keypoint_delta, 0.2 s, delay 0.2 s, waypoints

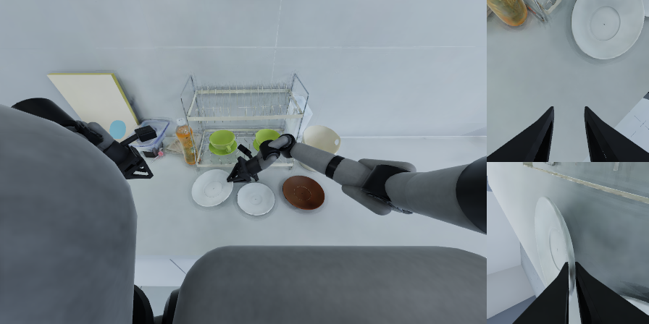R -50 508 400, -80 59 -11, 55 80 23, 7. L -293 393 338, 32 93 20, 67 -7 -74, 34. Base. Camera 563, 0 72 70, 100 0 0

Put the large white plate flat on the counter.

R500510499505507502497496498 L499500500505499497499501503 B500500500
